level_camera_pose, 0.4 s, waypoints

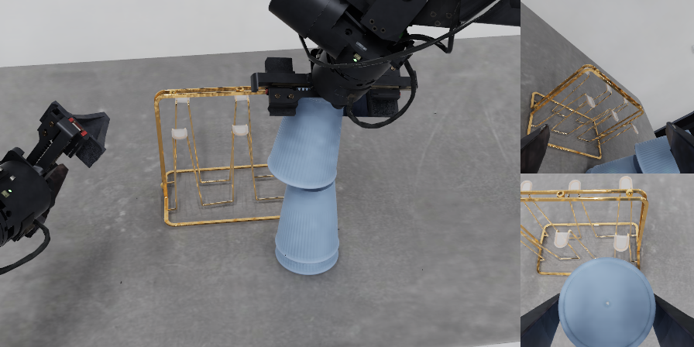R 62 372 606, -19 77 60, 98 12 16, 65. L -185 374 534, 34 13 93, 62 -78 -12, 88. Camera 598, 0 61 80, 100 0 0
R516593402481577560598512516065 L454594383534513593562422488088

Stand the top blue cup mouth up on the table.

R513590401455569557588545515024 L467592384549509587536407490088
